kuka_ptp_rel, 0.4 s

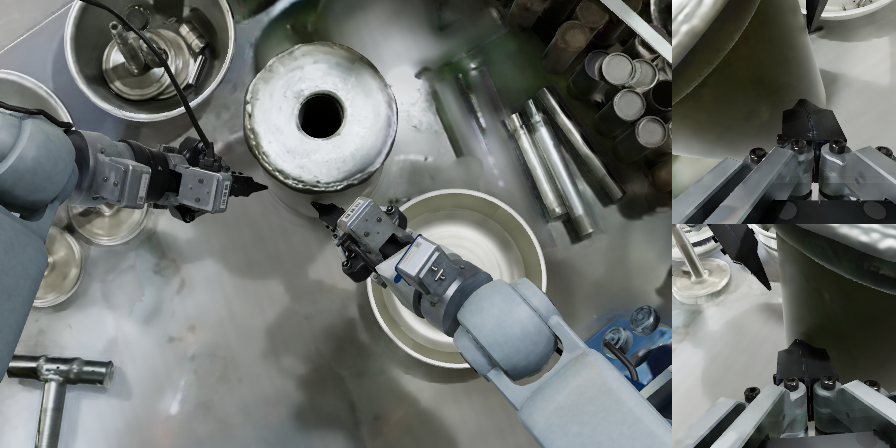R joints -68 62 -1 89 12 -14 -13, 436 -52 131, 61 54 -58, 67 -74 1, 0. L joints 31 -67 15 -55 14 -24 63, 469 9 133, -6 -71 -70, -90 34 -28, 0. Camera 256 -44 1160, 15 -3 -99, -17 -99 0

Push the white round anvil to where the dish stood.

R: PTP_REL {A1 -0.54, A2 -0.08, A3 -0.40, A4 0.55, A5 0.10, A6 -0.32, A7 -0.25}
L: PTP_REL {A1 0.11, A2 0.24, A3 0.00, A4 0.77, A5 0.05, A6 -0.88, A7 0.23}
L: GRIP(0.5)
